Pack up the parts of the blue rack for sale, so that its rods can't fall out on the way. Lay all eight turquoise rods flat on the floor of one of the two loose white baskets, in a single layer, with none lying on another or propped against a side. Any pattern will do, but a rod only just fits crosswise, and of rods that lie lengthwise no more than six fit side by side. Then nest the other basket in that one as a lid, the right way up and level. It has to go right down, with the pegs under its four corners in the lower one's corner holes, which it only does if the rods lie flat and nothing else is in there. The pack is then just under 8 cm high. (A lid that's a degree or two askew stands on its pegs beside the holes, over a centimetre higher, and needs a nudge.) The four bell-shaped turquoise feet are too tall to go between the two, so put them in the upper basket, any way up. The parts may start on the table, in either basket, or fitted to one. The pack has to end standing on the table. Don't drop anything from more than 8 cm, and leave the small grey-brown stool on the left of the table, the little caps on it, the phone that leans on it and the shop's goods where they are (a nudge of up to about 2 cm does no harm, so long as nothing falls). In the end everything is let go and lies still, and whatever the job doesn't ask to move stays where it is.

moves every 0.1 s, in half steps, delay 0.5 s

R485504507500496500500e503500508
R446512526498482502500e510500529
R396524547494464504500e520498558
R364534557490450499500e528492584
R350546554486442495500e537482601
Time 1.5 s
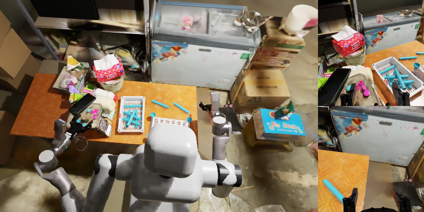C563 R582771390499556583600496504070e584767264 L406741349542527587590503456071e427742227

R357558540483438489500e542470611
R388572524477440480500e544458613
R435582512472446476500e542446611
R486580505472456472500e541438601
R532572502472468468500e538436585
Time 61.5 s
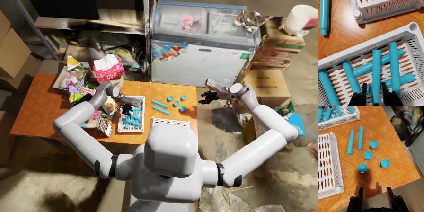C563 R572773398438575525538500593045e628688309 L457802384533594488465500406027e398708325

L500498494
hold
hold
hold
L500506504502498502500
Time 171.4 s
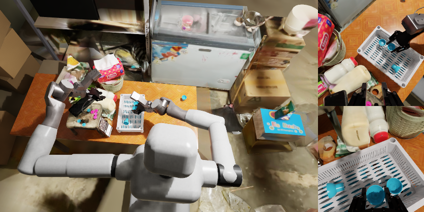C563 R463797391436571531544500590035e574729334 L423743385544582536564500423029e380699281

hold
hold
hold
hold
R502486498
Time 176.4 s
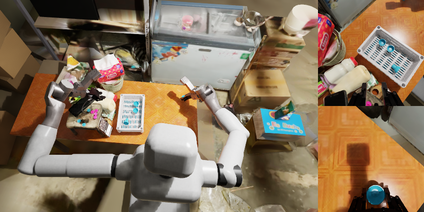C563 R551808421467586538577501564034e602731324 L423743385544582536564500423029e380699281

R502434502
R501450508
R501478508
hold
hold
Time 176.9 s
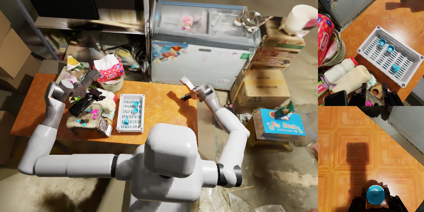C563 R551806420468587537577500564034e603730324 L423743385544582536564500423029e380699281

R482494501e496500502
R432486497502496504490e481500513
R362474488503488508490e460498525
R306464468503482508490e441494536
R275456446503480508490e427490539
R263454417502476506490e415486540
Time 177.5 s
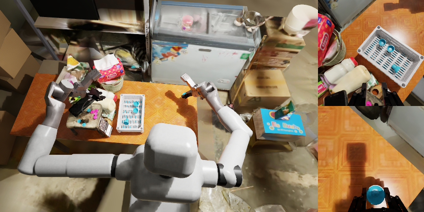C563 R551800421469587538577500564034e603728325 L423743385544582536564500423029e380699281

R273456392502472500490e409482536
R296460374500470496490e408478532
R329468366500472494490e414478524
R368476377501476492490e425478517
R407484399501480492490e441482510
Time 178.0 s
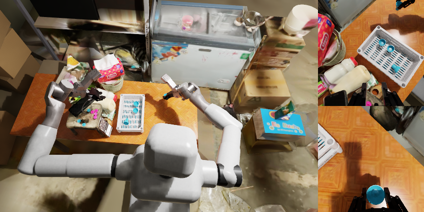C563 R511793413459584536570504571034e592726331 L423743385544582536564500423029e380699281

R448490440502486494490e464488505
R480496477502494496490e486494503
R496498496
hold
hold
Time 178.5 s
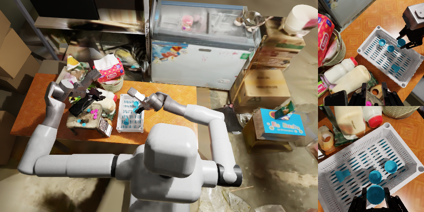C563 R468785383456586526554502584034e572722337 L423743385544582536564500423029e380699281

hold
R498506500
R498516498
R498538498
R498558498e492504497
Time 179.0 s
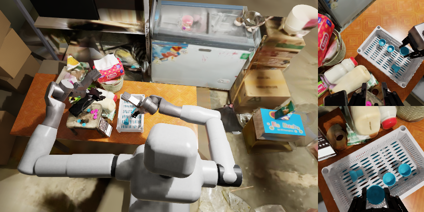C563 R464785378457587525550500586034e568721338 L423743385544582536564500423029e380699281

R500570496e490508497
R502566500
R502542500
R500526498
R498516500
R500512498500500500514
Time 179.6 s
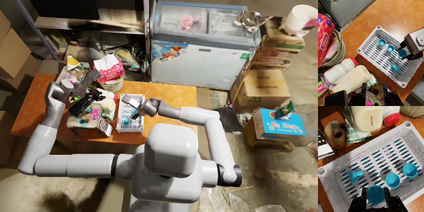C563 R463793377457587525550500587034e567722338 L423743385544582536564500423029e380699281

R500506500500500500513
R498502500500500500509
hold
hold
hold
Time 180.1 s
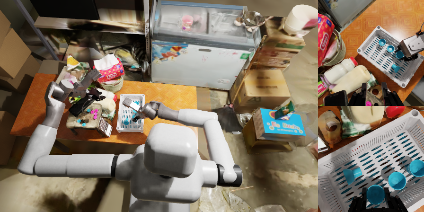C563 R464801377458587525550500587036e565724337 L423743385544582536564500423029e380699281

hold
R500490500
R502480500
R504454496
R510434499
R504450502
R502480504
hold
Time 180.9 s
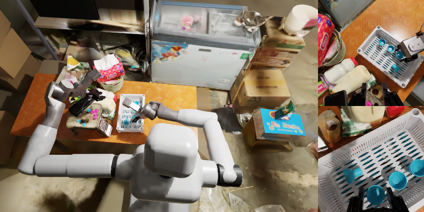C563 R463800377458587525550500587045e566723337 L423743385544582536564500423029e380699281

hold
hold
R510498507e510494503
R529494522504498504500e530480506
R555490544510496507500e557460510
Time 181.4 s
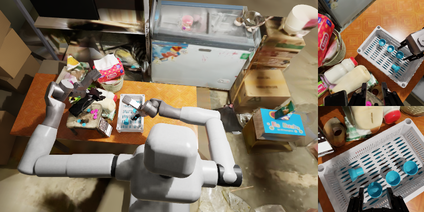C563 R464792376457587525550500587045e570720338 L423743385544582536564500423029e380699281

R588484560514492505500e580440510
R612474564514488505500e596422503
R632466555512484507500e607410489
R646458538510480507500e614406474
R651452515506480506500e611408458
R641448490501480508500e602416447
R626450471499480510500e590428440
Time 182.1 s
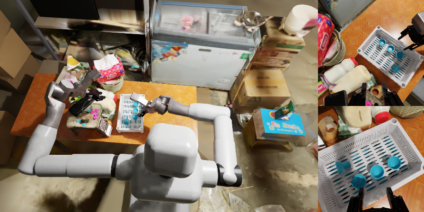C563 R476789384451583527545498589045e581712338 L423743385544582536564500423029e380699281

R605456461499482508500e574444441
R579466463498486506500e554462450
R544478475498490506500e532478468
R519490491e513490487
R504498496
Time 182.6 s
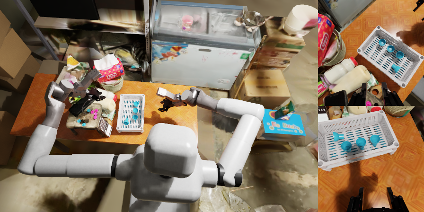C563 R509778386439577519527498596045e606691331 L423743385544582536564500423029e380699281

hold
hold
hold
hold
hold
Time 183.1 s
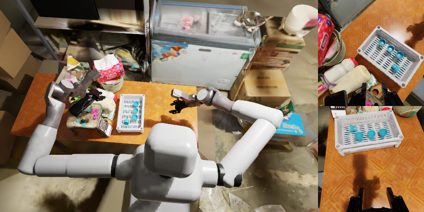C563 R523773380434574511518501598045e617684322 L423743385544582536564500423029e380699281

hold
hold
hold
hold
hold
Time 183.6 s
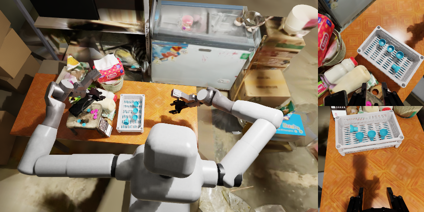C563 R523773379434574511517501598045e617684322 L423743385544582536564500423029e380699281

hold
hold
hold
hold
hold
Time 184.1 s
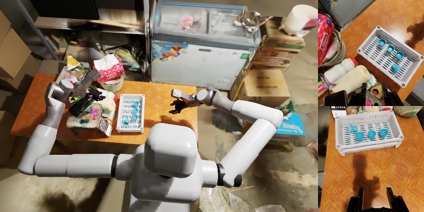C563 R523773379434574511517500598045e617684322 L423743385544582536564500423029e380699281

done
